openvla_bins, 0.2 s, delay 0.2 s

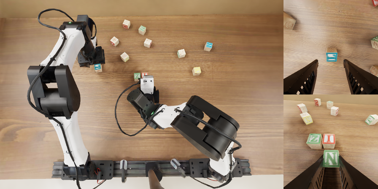R 22 -41 822, -1 -62 78, 100 -5 -3, 29. L -213 -140 815, 1 28 96, 99 -16 4, 58. Camera 786, -1 -31 -95

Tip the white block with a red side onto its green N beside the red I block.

128 128 129 128 128 128 54 128 129 131 127 128 128 163
